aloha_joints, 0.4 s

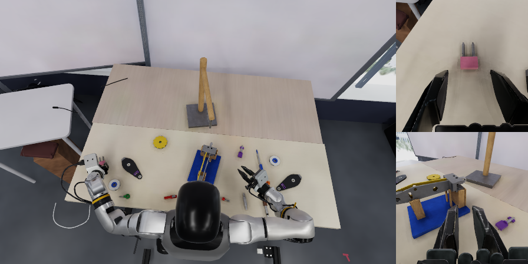R joints -29 -99 85 -14 73 -57 20, 253 -173 129, 70 70 -17, 71 -71 -1, 17. L joints -5 51 36 16 -28 58 -20, 256 456 39, 65 29 -70, 40 -91 0, 49. Camera -91 8 1041, 49 1 -87, 7 -100 2
[-0.088, 0.898, 0.634, 0.279, -0.489, 1.004, -0.350, 0.60, -0.501, -1.720, 1.486, -0.243, 1.283, -1.001, 0.356, 0.20]

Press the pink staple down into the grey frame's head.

[-0.230, 0.890, 0.519, 0.558, -0.418, 0.820, -0.384, 0.61, -0.501, -1.721, 1.486, -0.243, 1.283, -1.001, 0.357, 0.20]
